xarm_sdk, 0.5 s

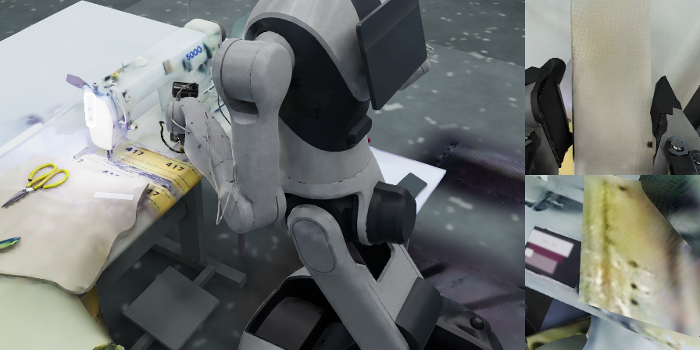R 356 -454 440, 75 30 -59, 39 -92 4, 121. L 364 -2 335, 48 -56 -67, -82 -56 -12, 49. Camera -577 1152 1353, 41 -67 -62, -85 -52 0
right.set_servo_cartesian([356.5, -453.6, 439.8, 176.4, -53.9, 25.9])
right.set_gripper_position(850)
left.set_servo_cartesian([363.7, -1.8, 335.3, -170.2, -46.9, -62.9])
left.set_gripper_position(347)

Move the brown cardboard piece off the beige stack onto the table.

left.set_servo_cartesian([375.1, -149.4, 334.3, -165.1, -47.0, -97.2])
left.set_gripper_position(202)
